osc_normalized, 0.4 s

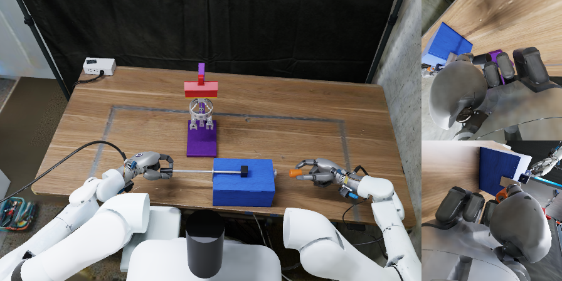R 383 -272 138, -14 98 -14, -86 -5 50, 25, tips 11 -143 237, 15 -180 242, 17 -136 140, 37 -141 133, 51 -143 120. L 351 184 139, 8 -62 -78, 99 12 0, 18, tips -34 149 236, -33 176 237, -8 145 143, 13 145 141, 30 153 122. Camera -339 -14 1292, 59 5 -81, 9 -100 1

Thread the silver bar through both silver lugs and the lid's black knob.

[0.000, 0.000, 0.000, 0.000, 0.000, 0.000, 1.00, 0.000, 0.000, 0.000, 0.000, 0.000, 0.000, 0.000, 0.000, 0.000, 0.000, 0.000, 0.000, 0.000, 0.000, 0.000, 0.002, -0.033, 0.000, 0.000, 0.000, 0.000, 1.00, 0.000, 0.000, 0.000, 0.000, 0.000, 0.000, 0.000, 0.000, 0.000, 0.000, 0.000, 0.000, 0.000, 0.000, 0.000]
